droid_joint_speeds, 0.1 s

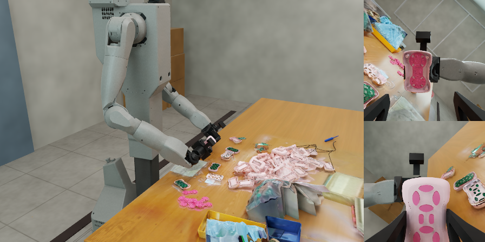R joints 3 -20 25 68 -40 -7 70, 404 -34 144, 16 99 6, 72 -7 -69, 44. L joints -7 11 -8 -64 29 10 85, 392 71 145, 19 -96 19, -71 0 71, 72. Torso joints -82. Base. Camera 835 -1636 885, -32 88 -34, 94 34 0

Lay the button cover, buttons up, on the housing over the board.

[-0.24, -0.40, 0.36, 0.33, 0.91, -0.05, -0.53, 0.57, 0.00, 0.23, 0.09, 0.09, 0.03, 0.00, 0.17, 0.20, 0.000, 0.000, 0.000, 0.00]
